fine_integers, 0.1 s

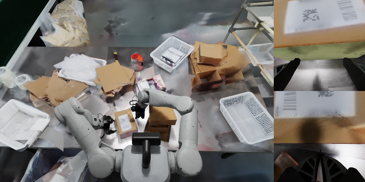R 392 56 94, -24 27 -93, 92 36 -13, 4. L 331 225 79, 26 -51 -82, -95 -28 -13, 82. Camera -149 24 1281, 56 2 -83, 2 -100 -1
39217,5644,9445,-15974,-22789,-1173,398,33147,22533,7898,21904,-17070,7947,8220

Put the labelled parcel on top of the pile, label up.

39027,6086,8291,-15976,-22808,-1181,404,33432,21821,7501,21914,-17105,7902,8220
